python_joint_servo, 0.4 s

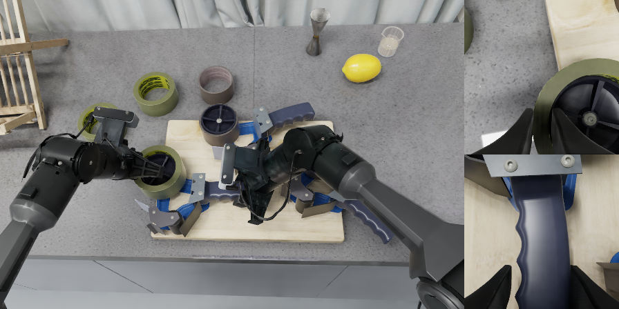R joints 36 99 -77 29 55 -62, 269 19 59, 2 51 -86, 100 -8 -3, 41. L joints -13 78 -63 -1 55 0, 315 224 91, 41 -9 -91, -21 -98 -1, 13. Camera -3 -19 722, 47 7 -88, 3 -100 -7
right.servo_j([0.632, 1.724, -1.346, 0.512, 0.968, -1.081])
right.gripper.move(0.041)
left.servo_j([-0.228, 1.353, -1.101, -0.010, 0.964, -0.004])
left.gripper.move(0.013)

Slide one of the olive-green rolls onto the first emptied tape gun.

right.gripper.move(0.025)
left.servo_j([-0.231, 1.349, -1.100, -0.007, 0.976, -0.018])
left.gripper.move(0.028)
